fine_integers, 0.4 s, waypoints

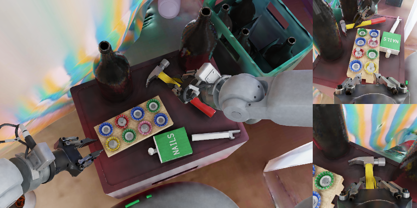R 453 -187 363, 54 31 -78, 51 -86 1, 18. L 341 53 424, 17 -62 -77, -97 -25 0, 27. Camera 136 -25 1389, 25 -10 -96, -36 -93 0
45318,-18729,36345,-27138,-7584,-9569,1803,34109,5317,42396,20724,-15997,7544,2670

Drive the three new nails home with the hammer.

43233,-17054,43192,-25544,-5842,-8249,0,34131,5329,42391,20738,-15994,7556,2690
